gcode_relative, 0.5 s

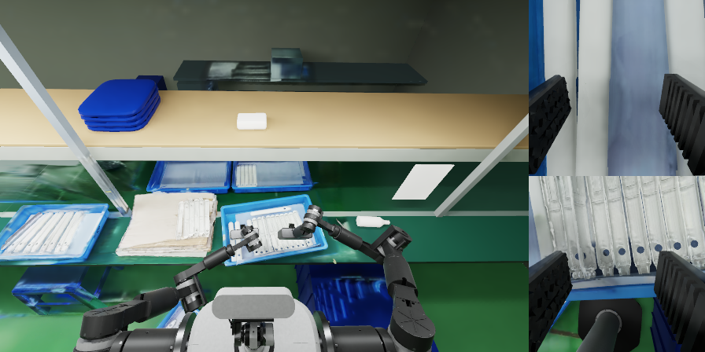R 498 -160 192, 37 16 -92, 7 -99 -15, 47. L 568 82 75, 39 15 -91, 16 -98 -9, 54. Camera -85 -8 1253, 69 -2 -72, -1 -100 2

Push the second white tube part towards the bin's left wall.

T1 G91 G1 X0.0 Y0.0 Z0.0 A0.0 B0.0 C0.0 S45.8
T2 G91 G1 X-3.2 Y1.1 Z30.7 A-2.6 B-0.6 C1.0 S54.9
